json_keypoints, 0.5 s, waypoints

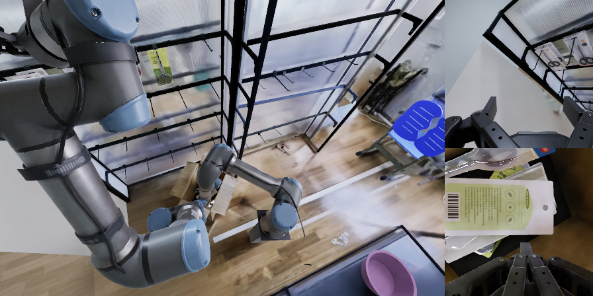R 357 184 208, -13 16 -98, -63 75 21, 0. L 207 407 1493, 34 85 -41, 55 -53 -65, 87. Camera -167 17 1709, 54 -3 -84, -4 -100 1
{"right": {"points": [372.7, 164.2, 325.5, 363.5, 176.3, 206.1, 350.5, 191.5, 210.4]}, "left": {"points": [166.7, 305.5, 1542.1, 236.8, 378.9, 1458.5, 177.9, 435.7, 1528.0]}}

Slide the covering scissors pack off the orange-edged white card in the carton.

{"right": {"points": [378.4, 170.8, 270.8, 363.2, 185.6, 152.2, 347.4, 196.7, 157.3]}, "left": {"points": [166.7, 305.4, 1541.8, 236.8, 378.9, 1458.4, 177.8, 435.6, 1528.0]}}
